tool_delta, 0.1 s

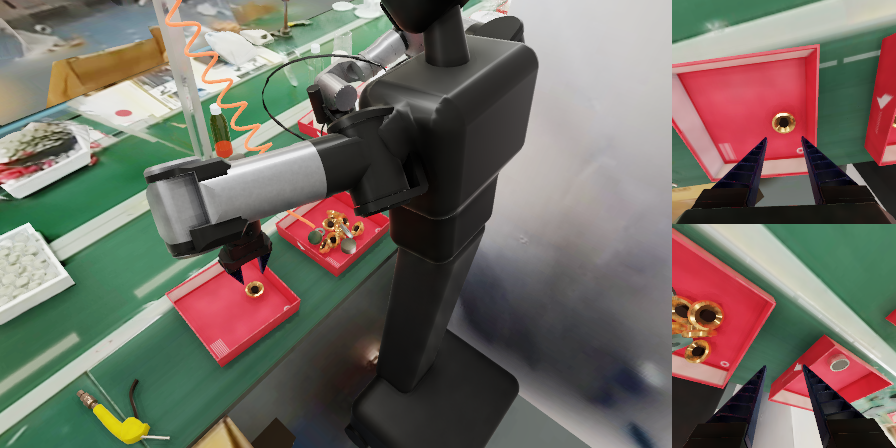R 78 855 1001, 19 98 0, 12 -2 99, 55. L -190 866 631, 0 100 0, 79 0 61, 52. Camera 942, 1 73 68, 100 -2 0

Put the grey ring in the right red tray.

R528438497519512481499 L500500500500500500501
